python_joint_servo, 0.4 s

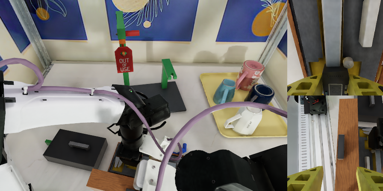R joints 91 57 53 -43 10 2, 29 -18 209, 17 66 -73, 98 -13 11, 38. L joints -57 102 73 -60 0 45, 177 40 70, 0 0 -100, -98 20 0, 27. Camera -81 -9 606, 70 4 -71, 5 -100 -1
right.servo_j([1.584, 1.002, 0.930, -0.754, 0.182, 0.038])
right.gripper.move(0.038)
left.servo_j([-0.988, 1.775, 1.273, -1.055, -0.004, 0.785])
left.gripper.move(0.027)

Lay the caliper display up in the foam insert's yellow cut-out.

left.servo_j([-0.983, 1.778, 1.257, -1.036, 0.003, 0.785])
left.gripper.move(0.015)
